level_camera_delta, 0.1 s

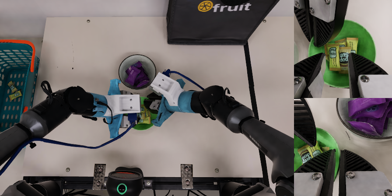R 2 653 177, -64 74 22, 49 17 85, 6. L -42 635 137, 55 83 9, 3 9 -100, 33. Camera 847, -1 96 27, 100 1 0

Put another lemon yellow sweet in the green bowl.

R500500500500500500494 L500500500500500500501
